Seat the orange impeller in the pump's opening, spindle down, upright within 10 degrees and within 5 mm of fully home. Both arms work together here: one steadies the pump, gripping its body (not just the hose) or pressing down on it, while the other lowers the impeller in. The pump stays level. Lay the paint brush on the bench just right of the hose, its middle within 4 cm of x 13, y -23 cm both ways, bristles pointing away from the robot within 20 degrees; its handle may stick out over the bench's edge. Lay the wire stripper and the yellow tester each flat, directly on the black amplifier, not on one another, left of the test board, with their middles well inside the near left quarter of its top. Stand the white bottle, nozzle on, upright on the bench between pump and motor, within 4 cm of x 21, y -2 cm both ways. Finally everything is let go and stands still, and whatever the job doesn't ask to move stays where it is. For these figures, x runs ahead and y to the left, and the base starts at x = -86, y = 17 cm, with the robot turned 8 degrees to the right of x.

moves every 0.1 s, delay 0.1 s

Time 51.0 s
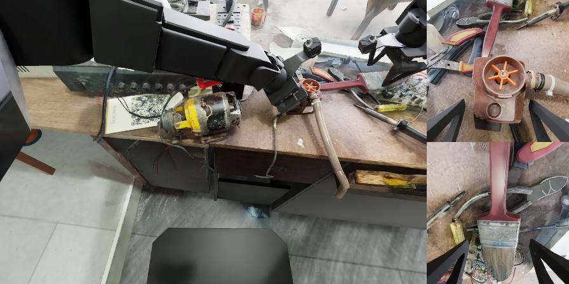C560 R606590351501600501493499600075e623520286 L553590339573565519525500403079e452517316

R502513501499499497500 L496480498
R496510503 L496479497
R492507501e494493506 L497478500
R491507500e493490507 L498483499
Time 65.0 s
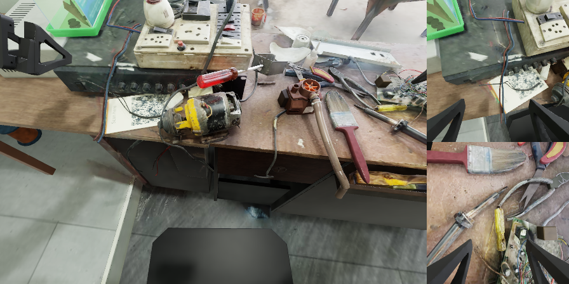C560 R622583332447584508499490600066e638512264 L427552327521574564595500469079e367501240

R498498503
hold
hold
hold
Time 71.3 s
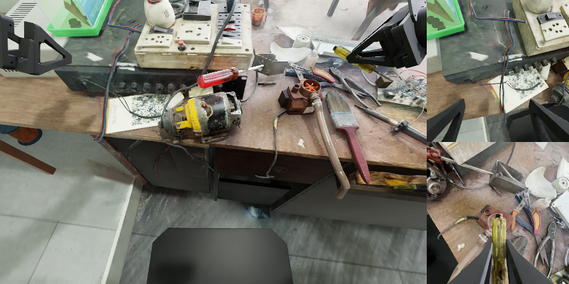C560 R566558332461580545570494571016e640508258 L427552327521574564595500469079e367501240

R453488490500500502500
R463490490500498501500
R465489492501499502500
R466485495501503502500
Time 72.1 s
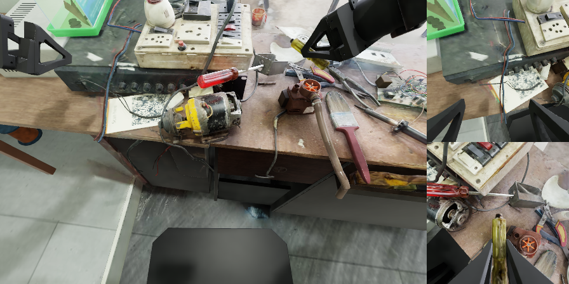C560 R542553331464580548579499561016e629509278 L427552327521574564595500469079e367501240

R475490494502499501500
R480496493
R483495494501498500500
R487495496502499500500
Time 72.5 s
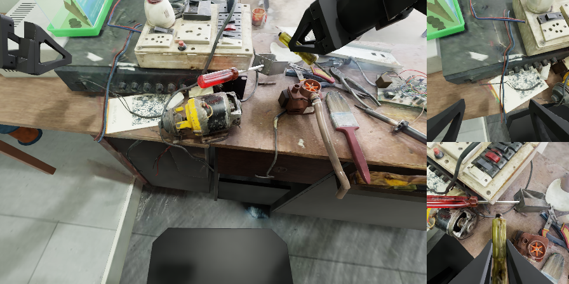C560 R535550330464580549581500559016e624510285 L427552327521574564595500469079e367501240

R489494496
R489494495502499500500
R489494496
R488493496
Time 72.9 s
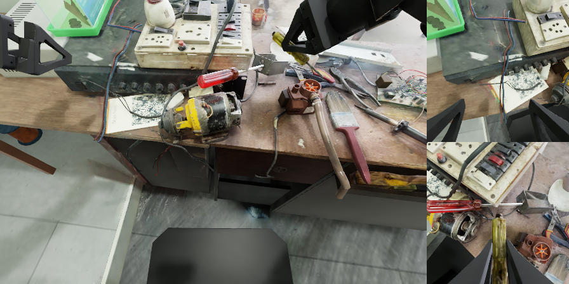C560 R532550330465579550582501557016e621510288 L427552327521574564595500469079e367501240

R491493496502498500500
R495494497
R497494497
R497494497
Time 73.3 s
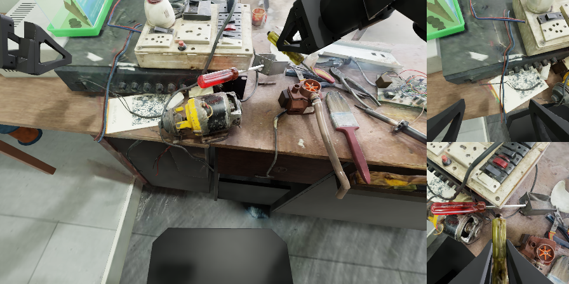C560 R530549330464579550582501557016e619510289 L427552327521574564595500469079e367501240

R497494497
R497494497
R498496498
R499498499
hold
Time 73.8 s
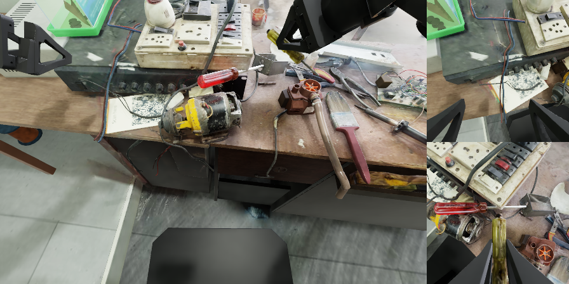C560 R529548329464579550581500558016e619509290 L427552327521574564595500469079e367501240

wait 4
B500502506
B499505511
B499507516
B498509518
B497510520
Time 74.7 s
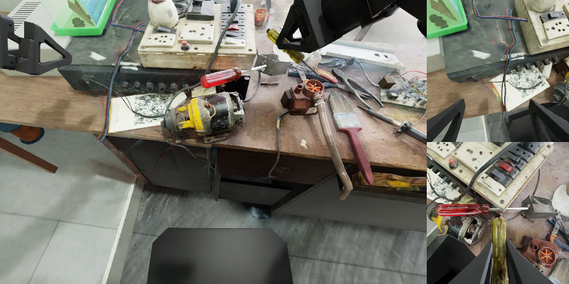C560 R527548329463578550581500559016e618509290 L425552326520574564595500470079e366501238

B497511520
B497511520
B497511520
B497510520
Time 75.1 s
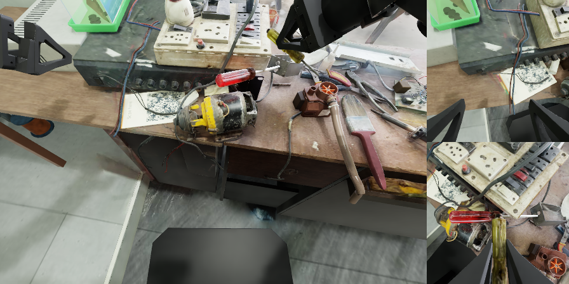C561 R526552327464578551581500558016e617513287 L425556324521574564595500469079e364505238

B496510520
B496510520
B496510520
B497511520
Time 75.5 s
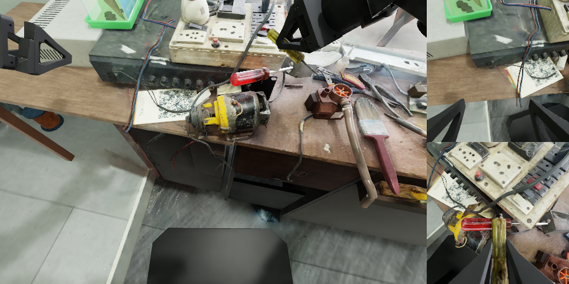C562 R529552326464578550581500559016e619513287 L427556323520574564595500470079e367505236

B497511520
B497511520
B497511520
B497510520
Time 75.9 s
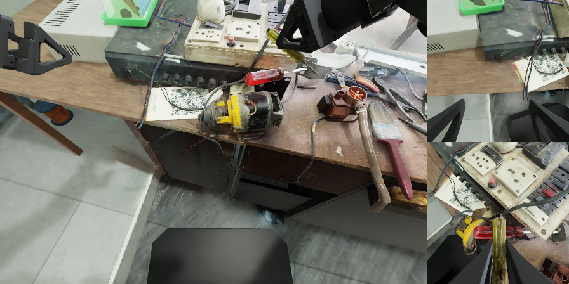C561 R525550329463578550581500559016e616511291 L423554326520574564595500470079e364503239

B497510520
B497510520
B497510520
B497510520
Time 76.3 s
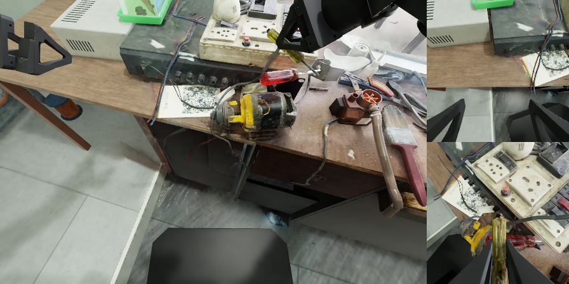C560 R528550328464578551581500558016e618511289 L426554326521574564595500469079e366503239

B497510520
B497511520
B497511520
B497511520
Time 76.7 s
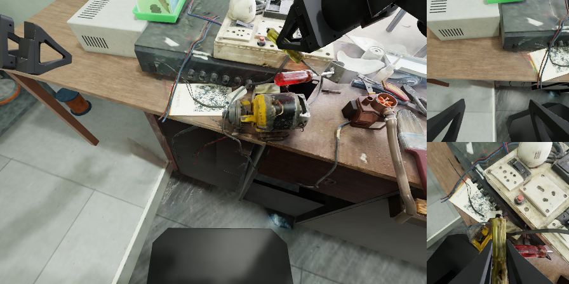C560 R524551329464578551581500558016e614513289 L422555326521574564595500469079e362504239

B497511520
B497510520
B497510520
B497510520
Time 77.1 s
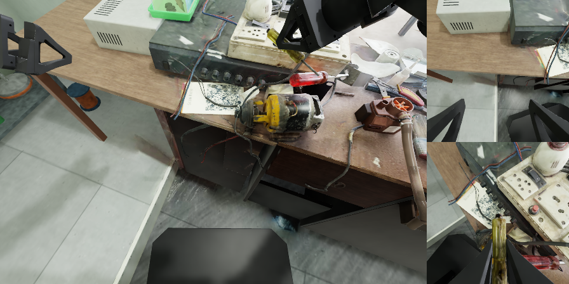C561 R527552324464578550581500559016e617513285 L425556322520574564595500470079e366505234

B497510520
B497511520
B497511520
B497511520
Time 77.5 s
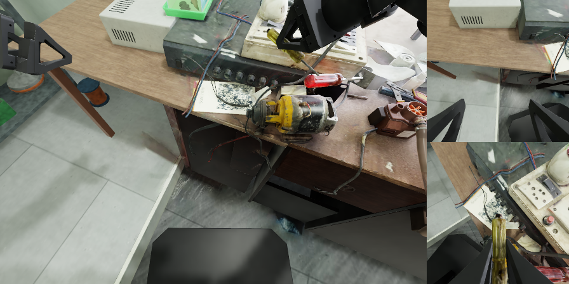C560 R528546326464578550581500559016e619508286 L426550323520574564595500470079e367499236

B497508515
B498505509
hold
hold
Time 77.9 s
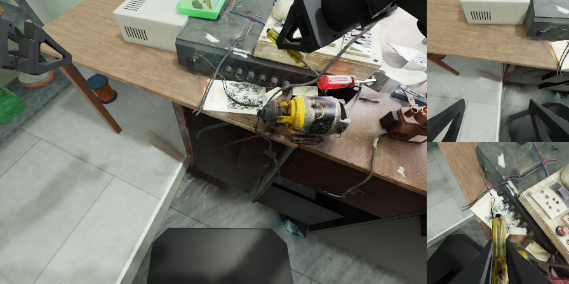C560 R529551327464578551582500558016e619512287 L427555326521574564595500469079e367504239

hold
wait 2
R491501512499503500500
R481502523499506499500
R474503532499507499500
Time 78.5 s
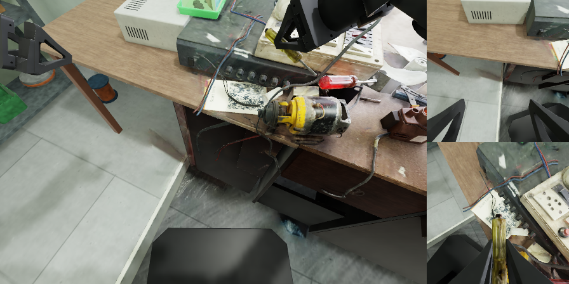C560 R527551329465578551583500556016e617512289 L428555326521574564595500468079e367504239

R485504525499505499500
R490505527498507499500
R487505531498508499500
R478505535498508499500
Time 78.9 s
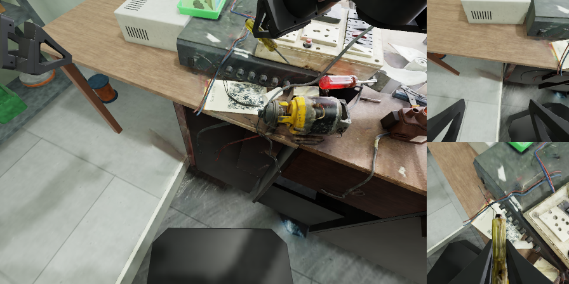C560 R519551338468579552586501551016e607512297 L428555326521574564595500468079e367504239

R486504525499506499500
R489504527499507499500
R487505531499509498500
R479505535498509498500
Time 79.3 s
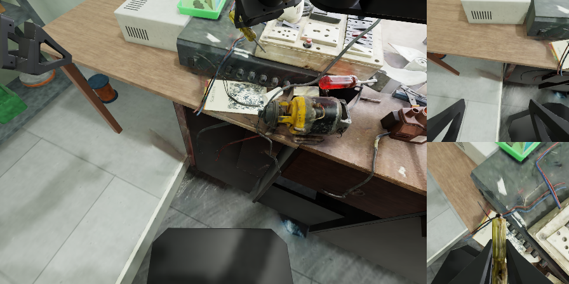C560 R512552347473580553589501545016e596512303 L428555326521574564595500468079e367504239

R486504525499506499500e475506510
R491506527499507499500e478508508
R487510530497509500500
R480514533496510500500
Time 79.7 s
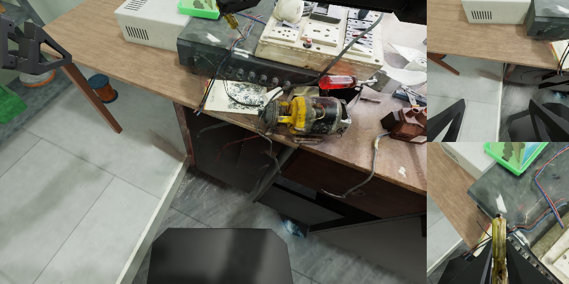C560 R505552357478580555592499538016e585512308 L428555326521574564595500468079e367504239

R487512523497507500500
R494516525497507500500
R493520530496509500500
R488524534496511500500
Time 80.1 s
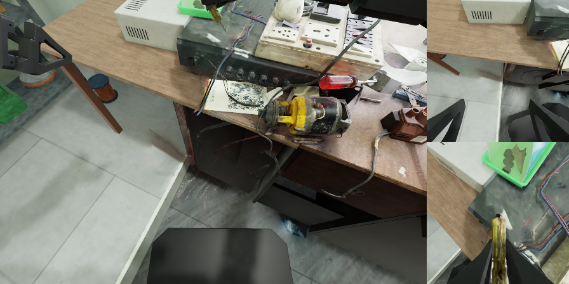C560 R499554366482581556595499531016e575513311 L428555326521574564595500469079e367504239

R491519522497507500500
R496522522496508499500
R496525528496509499500
R492528530496510500500
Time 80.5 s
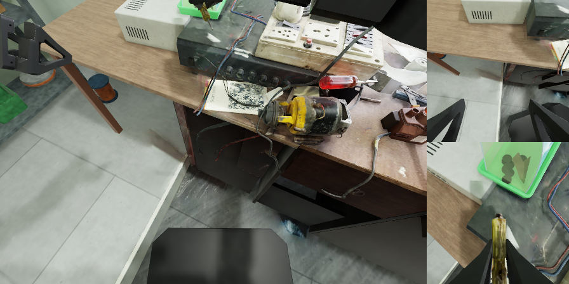C560 R493559376487582556597500524016e564515313 L428555326521574564595500468079e367504239

R496524518496507500500e477517501
R503524514496507500500
R504523515497507501500
R501523512497506501500
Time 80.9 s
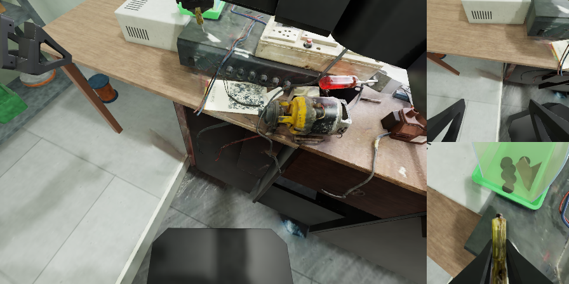C560 R490565383491583555599499517016e554519313 L428555326521574564595500469079e367504239

R500521509497504501500
R502518507497504501500
R505515506497504500500
R504514503497503500500
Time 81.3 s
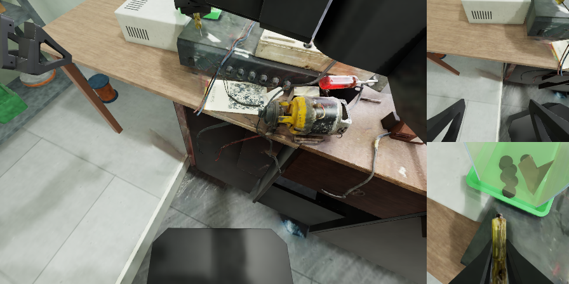C560 R489570387493583555599499514016e550522313 L428555326521574564595500469079e367504239

R503515502498503501500
R502517502498503501500
R502519502497502501500
R502517502497502501500
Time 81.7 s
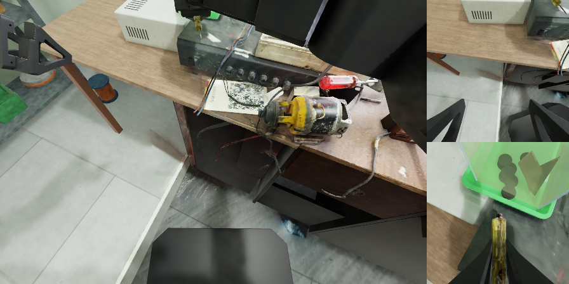C560 R489572388493583555599499513016e548523313 L428555326521574564595500469079e367504239

R504513502497503501500
R504510500497503501500
R503508499498502501500
R502508499
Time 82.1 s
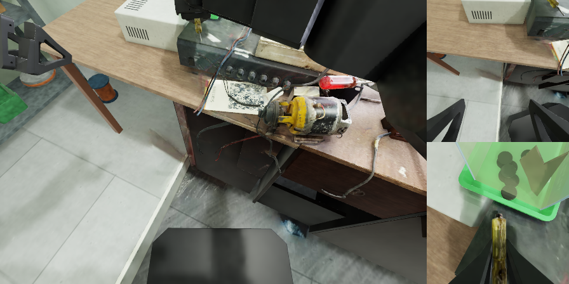C560 R489574389494584555599499512016e547524313 L428555326521574564595500469079e367504239

R502509499
R502509499497501501500
R502507499
R502503500
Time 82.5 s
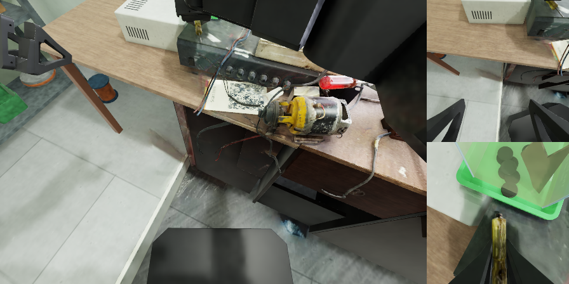C560 R489575388494584553599500512016e547524313 L428555326521574564595500469079e367504239

hold
hold
R500500500500500500528
R500498500500500500528
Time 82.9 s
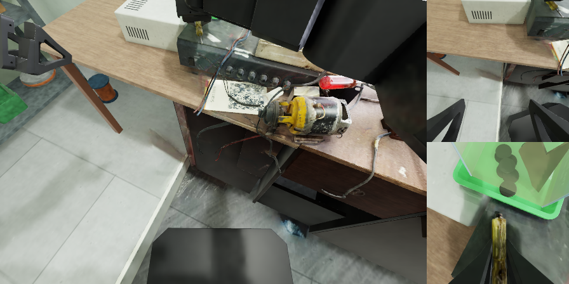C560 R490576388494585553599500512020e547525313 L428555326521574564595500469079e367504239

R500498500500500500519
R500498500
R503484490
R505470479
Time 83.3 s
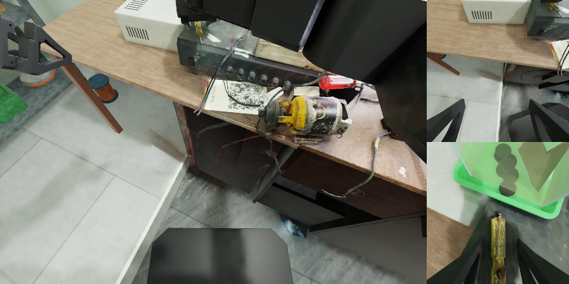C560 R490576387495585552600500510043e548524313 L428555326521574564595500469079e367504239

R508464474503495500500
R518465477506494500500
R522476477505494499500
R523482474504494498500
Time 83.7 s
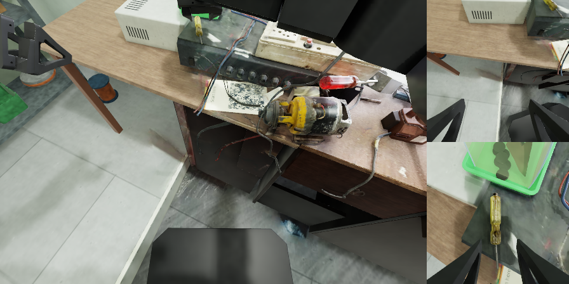C560 R493567378492585552599503512043e558521313 L428555326521574564595500469079e367504239

R522481473504493498500
R524480473505493499500
R521485482504496499500e530497495
R520487479503495499500
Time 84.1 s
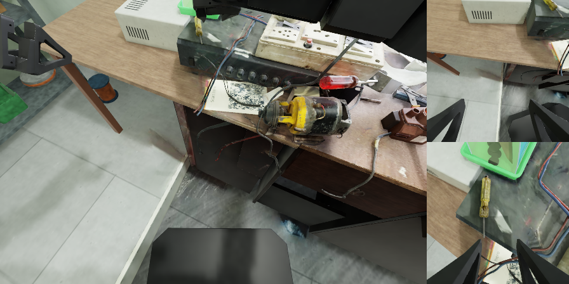C560 R502561367489583554598501518043e573519312 L428555326521574564595500468079e367504239

R520487474503495500500
R526485471504494500500
R520487480504496500500
R520485480503496500500
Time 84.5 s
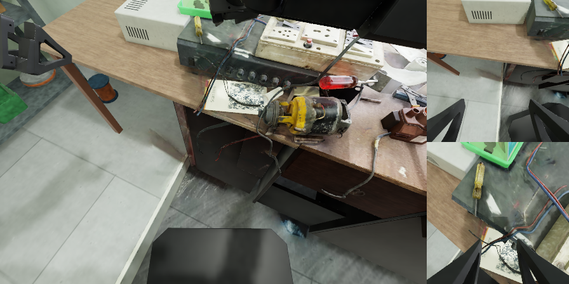C560 R508559359486583555597501522043e582519309 L428555326521574564595500469079e367504239

R523483477504496500500
R530480474505496500500
R522484482504497499500
R523487484503499500500
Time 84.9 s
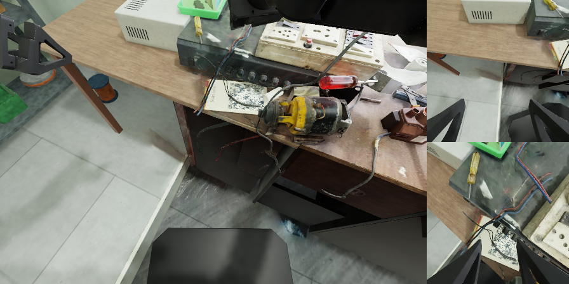C560 R516556350484582555597501526043e592517306 L428555326521574564595500469079e367504239

R530489485503502500500
R540489483503504499500
R526490489503502499500
R525491489503502499500
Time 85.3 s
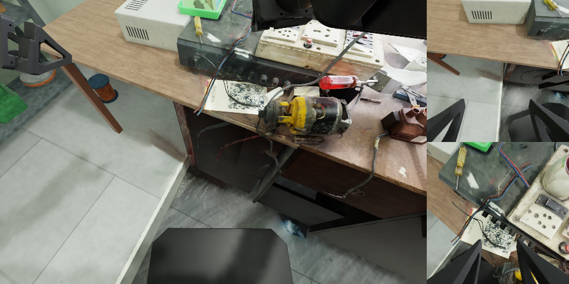C560 R526553345486581557597502522043e601515301 L428555326521574564595500468079e367504239

R533495488502505499500
R543495487501506499500
R531495491501504498500
R529495490502504499500
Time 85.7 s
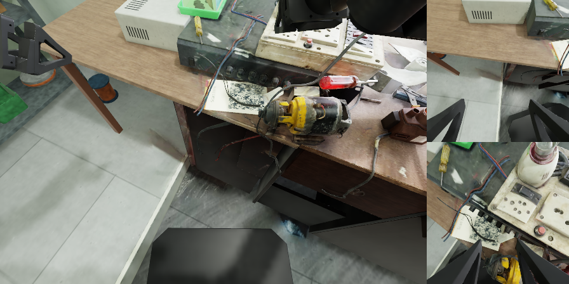C560 R537552341489581558599502516043e609514296 L428555326521574564595500469079e367504239

R533495488502505499500
R543496486501507498500
R531496490501505498500
R529495490502504499500
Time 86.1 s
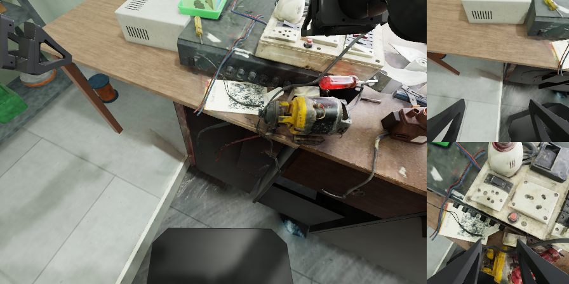C560 R548552337494581558600502508043e617513289 L428555326521574564595500469079e367504239

R534496488502505499500
R543496486501507499500
R530497489501505499500
R528498489501505499500
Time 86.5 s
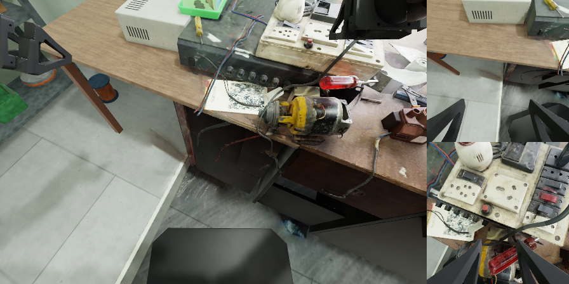C560 R560552334500581558600501500043e625512281 L428555326521574564595500469079e367504239

R532498488501506499500
R542498487501509499500
R528498491501506500500
R526501493500507500500
